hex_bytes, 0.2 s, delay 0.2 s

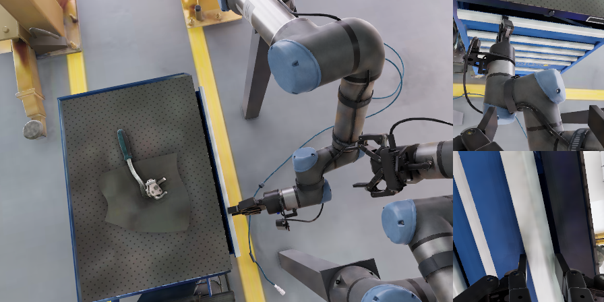R 20 1054 46, -96 19 -21, -23 -96 16, 31. L 315 776 144, -55 83 8, -21 -23 95, 88. Camera 995, 0 97 23, 100 0 0

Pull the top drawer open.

7F97E2769800800800ADC800800800800800800000
